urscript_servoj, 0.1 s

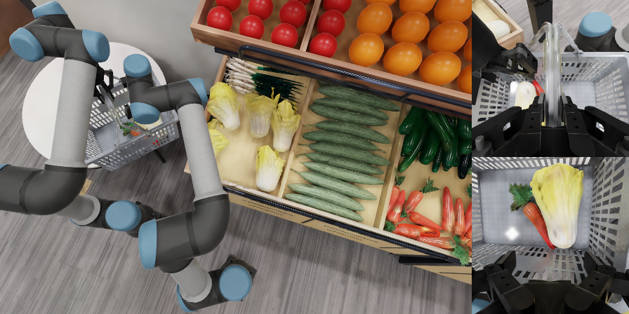R joints -137 -66 60 -85 -79 -16, 365 335 398, -13 15 -98, 84 -51 -19, 85. L joints -159 -90 72 -47 -107 146, 323 440 502, -26 -42 -87, -85 52 1, 17. Camera 94 -199 1331, 29 16 -94, 48 -88 0
servoj([-2.3938, -1.1508, 1.0550, -1.4836, -1.3764, -0.2751]) # right
rq_move(1) # right
servoj([-2.7684, -1.5625, 1.2502, -0.8288, -1.8747, 2.5558]) # left
rq_move(203) # left

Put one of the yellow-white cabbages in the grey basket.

servoj([-2.4039, -1.1610, 1.0263, -1.4571, -1.3692, -0.2855]) # right
rq_move(254) # left
